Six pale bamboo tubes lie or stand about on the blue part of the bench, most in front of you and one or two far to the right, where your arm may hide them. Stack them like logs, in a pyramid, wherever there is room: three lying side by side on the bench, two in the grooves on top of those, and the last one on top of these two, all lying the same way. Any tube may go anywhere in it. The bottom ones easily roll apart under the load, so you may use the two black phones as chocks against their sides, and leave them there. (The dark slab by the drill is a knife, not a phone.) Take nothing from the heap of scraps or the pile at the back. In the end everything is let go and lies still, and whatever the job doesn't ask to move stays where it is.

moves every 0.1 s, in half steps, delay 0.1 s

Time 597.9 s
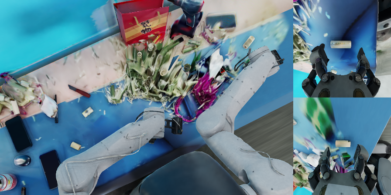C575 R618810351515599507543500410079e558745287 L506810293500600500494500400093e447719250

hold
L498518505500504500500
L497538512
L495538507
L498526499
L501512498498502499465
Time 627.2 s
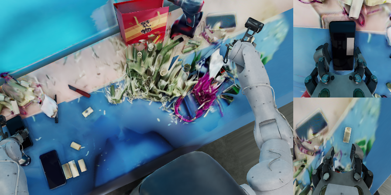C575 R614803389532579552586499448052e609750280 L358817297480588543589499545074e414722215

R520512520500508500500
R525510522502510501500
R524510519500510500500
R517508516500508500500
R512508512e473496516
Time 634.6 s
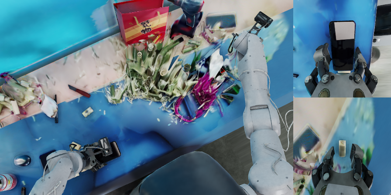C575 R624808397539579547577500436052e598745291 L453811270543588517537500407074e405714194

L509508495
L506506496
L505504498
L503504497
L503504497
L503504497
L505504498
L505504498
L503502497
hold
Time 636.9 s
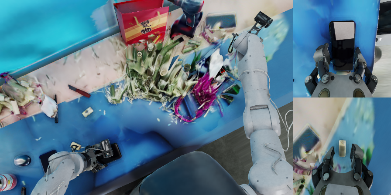C575 R624808397539579547577500436052e598745291 L453816268544588516535500406074e406716195

L485500494
L483500495
L485502495
L485502495e496486505
L483502495e496484505
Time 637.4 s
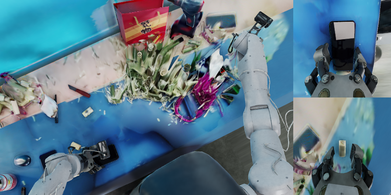C575 R624808397539579547577500436052e598745291 L450816267544588516535500406074e406715193

L480500496
L487500499
L492500499
L496500500
L496500500
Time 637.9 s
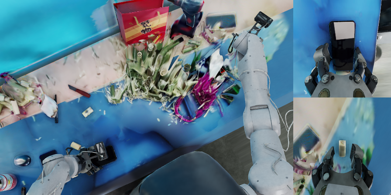C575 R624808397539579547577500436052e598745291 L448816266544588516535500406074e405714194

L497498501
L497498501
L496500500
L496500500
L496500500
L497500501
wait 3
L496500500
L494500499
L496498500500498500514
L497498501500498500514
L500500500500500500511
hold
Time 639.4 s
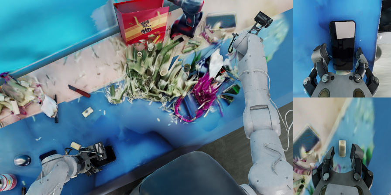C575 R624808397539579547577500436052e598745291 L447816266544588516536500407085e405713193

hold
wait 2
L500474500
L500450500
L493452525499514506500
L488472543496528514500
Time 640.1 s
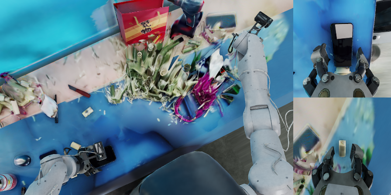C575 R624808397539579547577500436052e598745291 L447811266544589514533499406086e404711194

L488480561498534519493
L488482561500534520493e512482582
L489482559501534518492e514474583
L485484553500534520500
L485488554500534520495
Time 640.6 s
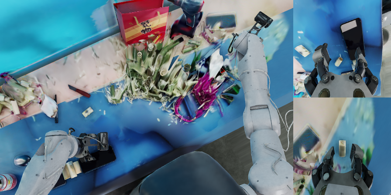C575 R624808397539579547577500436052e598745291 L444807278532595501505500400078e407708211

L487490553500536520500e530448590
L483492554504536521500
L483494554504534519500
L486500551504534519500e541470564
L485500553506534520500
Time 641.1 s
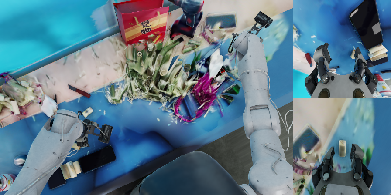C575 R624808397539579547577500436052e598745291 L441805291516599496474500404075e415699229

L484502550506536520500
L484504552507534518500
L488508552508534517500e550478551
L488510552511534516500e550480546
L482510545510532517500
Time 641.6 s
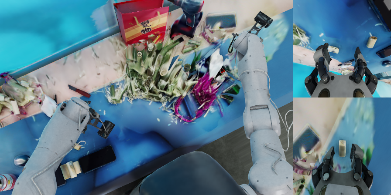C575 R624808397539579547577500436052e598745291 L438806304500600501445501416075e425695242

L484510537507526514500
L491508531507522510500
L496506518505512504500
L497506512503508503500
L496508514503510503500
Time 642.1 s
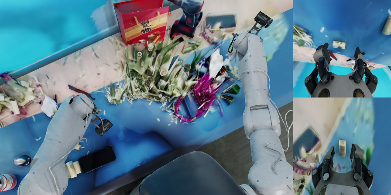C575 R624808397539579547577500436052e598745291 L435808312492599508431500428075e431694247

L499508513503512503500
L497506512503510503500
L497506512503510503500
L497506512505510504500
L498508510503508503500
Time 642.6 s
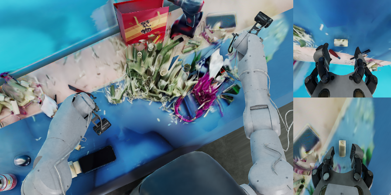C575 R624808397539579547577500436052e598745291 L434809316489599513424500435075e433695248

L500506504e510498507
hold
hold
hold
hold
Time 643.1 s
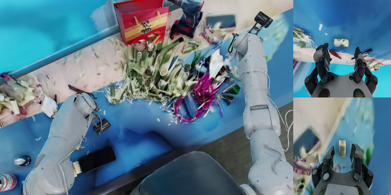C575 R624808397539579547577500436052e598745291 L434810316489598513423500437075e435696249

hold
R497522501500502500500 L503518503
R497542503500504500500 L506538507500504500500
R489544500 L507542499
R489530500 L502532495
R493514501499500502460 L499514497500500500461
R494506499499500502460 L501506498500500500461
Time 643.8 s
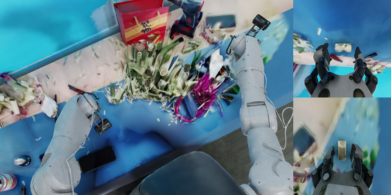C575 R625815398540579546576500435046e595744293 L435816318489598514422500438069e437700250

R493502501500500500472 L501502498500500500473
R494502499500500500487 L501502498500500500488
R494502499499500502487 L501502498500500500488
R496502500499500502487 L501502498500500500488
R498482499 L502482496
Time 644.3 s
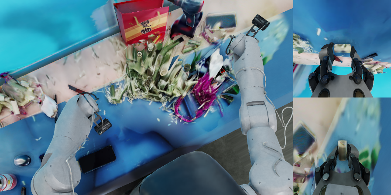C575 R624815398540579546576500435026e595743293 L435816318489598514421500438048e437700250

R498460499 L502462496
R504446502 L497448501
R504448502 L497446503
R502470501 L500468500
R502488501e495504498 L500488500
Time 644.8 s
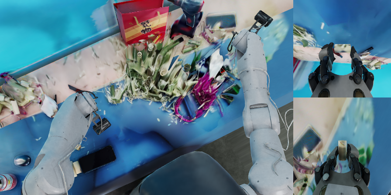C575 R623806398539580546576501435026e598745291 L435807317488598514421500438048e435693249

Re492504499
R494504499
R494504499
R496504500
R496502500
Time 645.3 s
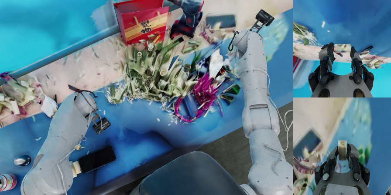C575 R624805398540579546576500435026e598745291 L435806317489598515421500438048e434692249

R496502500
R496502500
R496502500
R496502500
R496502500
R496502500
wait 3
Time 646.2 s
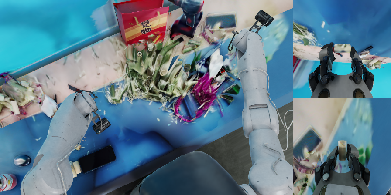C575 R624805398539580546576500435026e598746290 L435806317489598514421500438048e433692248

hold
R476488485500494500490 L492498473498484499490
R455478469500486500490 L484498447497468497490
R445474460502480496490 L480496436496464494490
R448476459502480496490 L479492438496464494490
R450476460502482496490e509532451 L481492439497464497490
R450476460501482498490e500530456 L481492439498464495490
